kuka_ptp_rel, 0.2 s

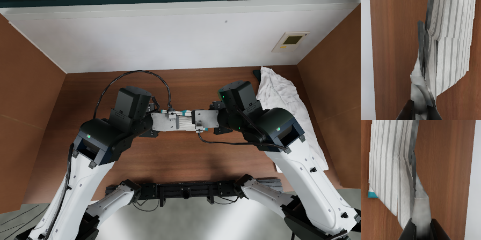R joints 31 75 90 -69 -1 -66, 266 -83 330, 49 32 -81, 85 4 53, 11. L joints -31 73 89 -69 -1 64, 266 100 338, 53 -30 -79, -83 -3 -55, 12. Camera 62 26 804, 37 -1 -93, -4 -100 -1

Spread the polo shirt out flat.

R: PTP_REL {A1 2.23, A2 -3.53, A3 -5.52, A4 0.49, A5 0.51, A6 2.39}
R: GRIP(0.0)
L: PTP_REL {A1 -2.33, A2 -3.42, A3 -5.48, A4 0.47, A5 -0.48, A6 -2.46}
L: GRIP(0.0)
